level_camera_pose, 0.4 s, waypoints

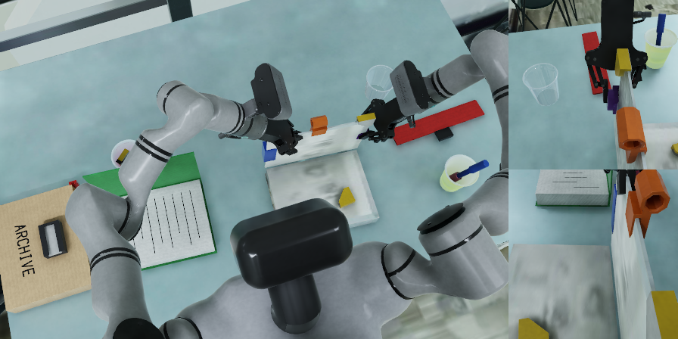R 236 1064 500, -58 81 -8, -21 -5 98, 22. L 84 998 454, 61 77 18, 22 5 -97, 3. Camera 1194, 0 93 36, 100 0 0
R559766375442581492479495598022 L521749363561577518522505403003

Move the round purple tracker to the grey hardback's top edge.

R556766374442581492478494597000 L521749364562577518522505403000
